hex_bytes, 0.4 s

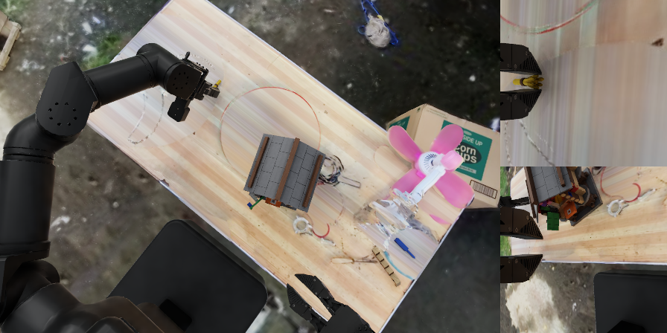R 101 681 -138, -46 79 41, -67 0 -74, 22. L -133 965 444, 24 91 33, -81 0 58, 21. Camera 985, 0 98 18, 100 0 0

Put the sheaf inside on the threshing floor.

800800800800800800C907E78027E97F47FF80CFFF
